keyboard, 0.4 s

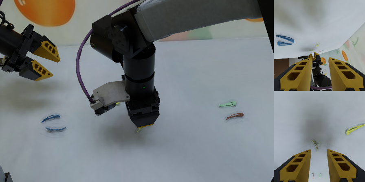R 8 487 353, 1 100 -1, -25 2 97, 35. L -199 434 451, 73 69 0, 24 -25 94, 35. Camera 530, 0 76 65, 100 0 0

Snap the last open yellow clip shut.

R> d5 f11 s8 q1
